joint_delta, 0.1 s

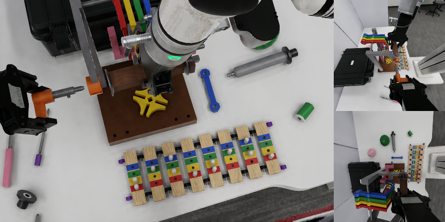R joints 74 107 -119 -74 55 86 158, 376 24 236, 21 17 -96, -98 -1 -22, 26. L joints -43 -95 75 67 118 105 -101, 366 178 236, 0 -49 -87, -100 0 -1, 43. Camera 110 69 822, 32 -9 -94, -27 -96 0

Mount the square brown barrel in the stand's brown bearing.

R498498499498499501501487 L500500500500500500500486
